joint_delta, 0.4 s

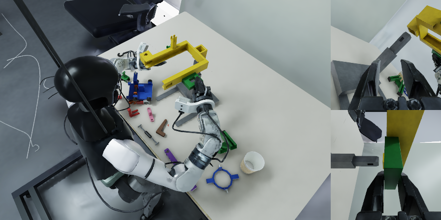R joints -45 -52 -3 1 -5 -37 42, 337 -90 285, 54 84 0, 1 -1 100, 16. L joints -43 19 38 6 -32 65 -54, 371 134 182, 66 -73 18, -63 -40 66, 30. Camera -35 -357 824, 34 40 -85, 76 -65 0

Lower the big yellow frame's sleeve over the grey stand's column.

R511509502506479483486484 L500500500501500500500501
